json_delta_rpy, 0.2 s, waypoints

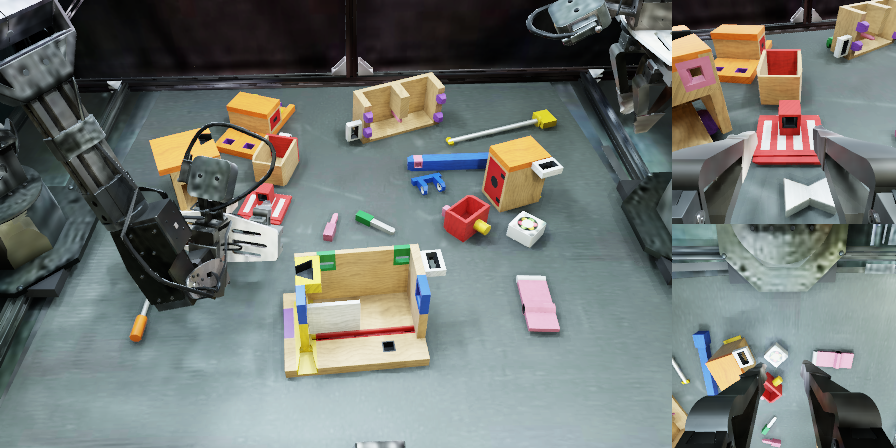R -3 -311 209, 1 1 -100, -100 0 -1, 29. L 40 149 42, 94 -22 -26, -23 -97 -1, 40. Camera -562 8 586, 72 3 -70, 1 -100 -3

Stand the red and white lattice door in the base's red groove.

{"right": {"position": {"x": -0.1, "y": -0.7, "z": 1.0}, "rotation": {"roll": -0.1, "pitch": -0.2, "yaw": 0.0}, "grip": 0.48}, "left": {"position": {"x": 0.0, "y": -4.0, "z": -2.0}, "rotation": {"roll": -0.4, "pitch": 0.0, "yaw": -0.7}, "grip": 0.66}}
